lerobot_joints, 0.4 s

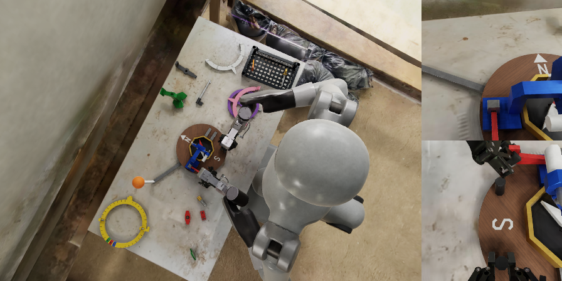R joints -5 34 -33 -103 -8 20 49, 260 -31 46, 9 70 -71, 99 -13 0, 15. L joints 23 27 35 -115 -34 28 38, 300 124 56, 69 -10 -72, -14 -99 0, 8. Camera 256 127 1434, 6 -12 -99, -91 -42 0
{"right_j1.pos": -5.1, "right_j2.pos": 34.3, "right_j3.pos": -32.7, "right_j4.pos": -103.4, "right_j5.pos": -8.3, "right_j6.pos": 19.8, "right_j7.pos": 48.7, "right_grip.pos": 22, "left_j1.pos": 22.7, "left_j2.pos": 26.5, "left_j3.pos": 35.2, "left_j4.pos": -114.8, "left_j5.pos": -33.5, "left_j6.pos": 28.1, "left_j7.pos": 37.9, "left_grip.pos": 11}

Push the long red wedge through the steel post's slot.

{"right_j1.pos": -5.1, "right_j2.pos": 34.3, "right_j3.pos": -32.7, "right_j4.pos": -103.4, "right_j5.pos": -8.3, "right_j6.pos": 19.8, "right_j7.pos": 48.7, "right_grip.pos": 0, "left_j1.pos": 21.9, "left_j2.pos": 26.1, "left_j3.pos": 35.0, "left_j4.pos": -114.6, "left_j5.pos": -33.9, "left_j6.pos": 28.8, "left_j7.pos": 38.0, "left_grip.pos": 0}
